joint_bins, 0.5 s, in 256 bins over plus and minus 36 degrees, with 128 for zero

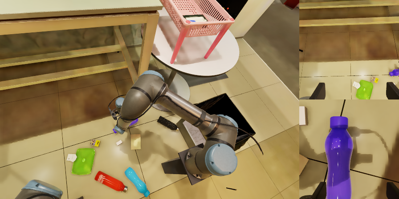R joints -49 -174 -86 -10 89 -65, 535 -109 186, 1 0 -100, 96 27 1, 87. L joints -46 -53 -110 -86 72 41, 371 439 1053, 48 0 -88, -2 -100 -1, 88. Camera 86 -14 1394, 40 -29 -87, -34 -93 15

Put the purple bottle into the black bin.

128 107 132 144 128 133 255 128 128 128 128 128 128 255
